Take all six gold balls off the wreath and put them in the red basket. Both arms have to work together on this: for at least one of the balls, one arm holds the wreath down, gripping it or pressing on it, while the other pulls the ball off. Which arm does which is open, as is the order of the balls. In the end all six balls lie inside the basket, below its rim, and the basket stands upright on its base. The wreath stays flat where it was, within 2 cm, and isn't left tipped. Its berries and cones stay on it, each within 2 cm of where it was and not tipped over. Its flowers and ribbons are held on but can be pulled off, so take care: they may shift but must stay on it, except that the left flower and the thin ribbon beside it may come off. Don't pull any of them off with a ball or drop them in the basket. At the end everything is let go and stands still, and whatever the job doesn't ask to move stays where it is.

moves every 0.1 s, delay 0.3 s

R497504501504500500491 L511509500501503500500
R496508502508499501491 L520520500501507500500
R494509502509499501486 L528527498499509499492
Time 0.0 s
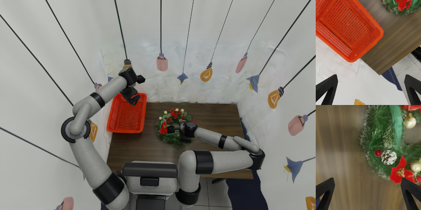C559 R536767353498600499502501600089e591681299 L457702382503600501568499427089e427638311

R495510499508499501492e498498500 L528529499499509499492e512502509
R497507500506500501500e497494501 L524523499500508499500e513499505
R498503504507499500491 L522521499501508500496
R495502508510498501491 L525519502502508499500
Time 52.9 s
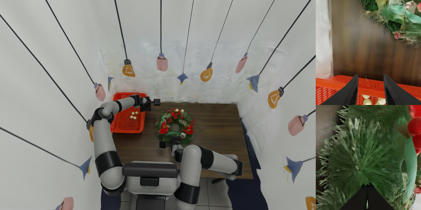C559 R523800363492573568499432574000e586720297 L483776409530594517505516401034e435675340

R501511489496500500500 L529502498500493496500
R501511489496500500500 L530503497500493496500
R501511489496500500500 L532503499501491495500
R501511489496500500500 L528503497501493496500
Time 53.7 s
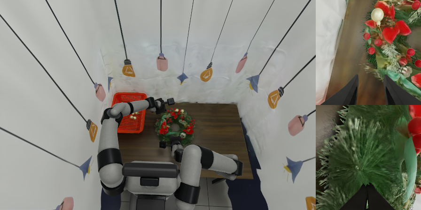C559 R523800363492573568499432574000e586720297 L508776408537589527525519405034e444682343

R501511489496500500500 L522505500500493497500
R501511489496500500500 L521505500500494497500
R501511489496500500500 L519504497500495497500
R501511489496500500500 L509503498499497498500
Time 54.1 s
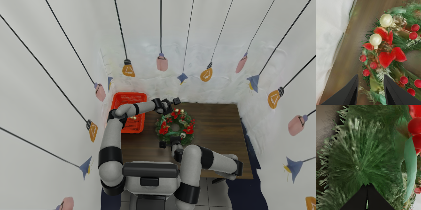C559 R523800363492573568499432574000e586720297 L519776409539586533536519409034e449687344

R501511489496500500500 L505506499
R501511489496500500500 L504508502
R501511489496500500500 L506508500
R501511489496500500500 L508506498
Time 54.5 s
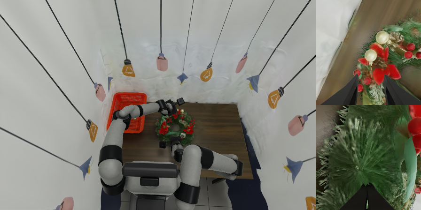C559 R523800363492573568499432574000e586720297 L524777409540584536540519411034e452690345

R501511489496500500500 L507506499499500500500
R501511489496500500500 L506506500
R501511489496500500500 L506507499
R501511489496500500500 L504505499
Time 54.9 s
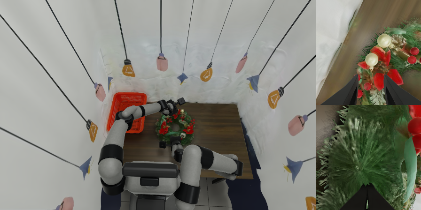C559 R523800363492573568499432574000e586720297 L527779410540584536541519411034e455692345

R501511489496500500500 L501503499
R501511489496500500500
R501511489496500500500
R501511489496500500500 L499501498
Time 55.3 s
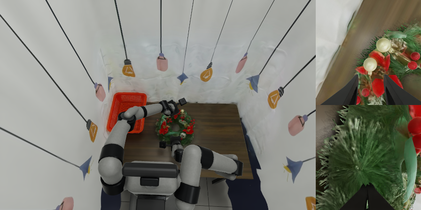C559 R523800363492573568499432574000e586720297 L529781410539584536541519411034e457693345

R501511489496500500500 L499501498
R501511489496500500500 L499501498
R501511489496500500500
R501511489496500500500
R501511489496500500500
R501511489496500500500 L502508504499499499500
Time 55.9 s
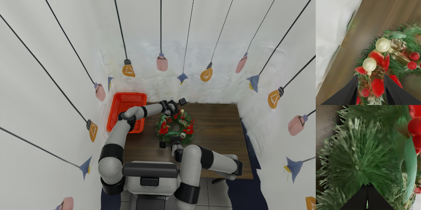C559 R523800363492573568499432574000e586720297 L529781410540585536541519411034e458694345

R501511489496500500500 L505516508
R501511489496500500500 L507519508
R501511489496500500500 L512517504
R501511489496500500500 L514513503
R501511489496500500500 L511512503
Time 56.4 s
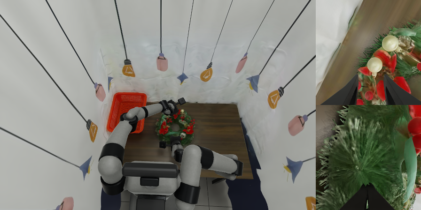C559 R523800363492573568499432574000e586720297 L528787413538585535543518411034e461696344

R501511489496500500500 L508507501500500499476
R501511489496500500500 L506502500501500499476
R501511489496500500500 L503500501501500500487
R501511489496500500500 L501500501501500500491
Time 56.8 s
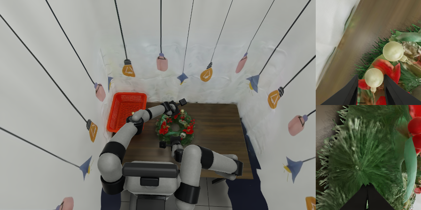C559 R523800363492573568499432573000e586720297 L531791414539585535542517411023e467700343

R501511489496500500500 L501496501501500500491
R501511489496500500500 L500493501501500500491
R501511489496500500500 L499485500
R501511489496500500500 L498478499
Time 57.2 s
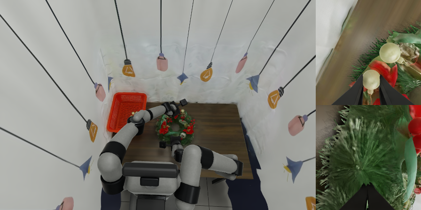C559 R523800363492573568499432573000e586720297 L532791414539585535542517411019e467700343

R501511489496500500500 L496472500
R501511489496500500500 L492470501
R501511489496500500500 L491482503
R501511489496500500500 L493493505
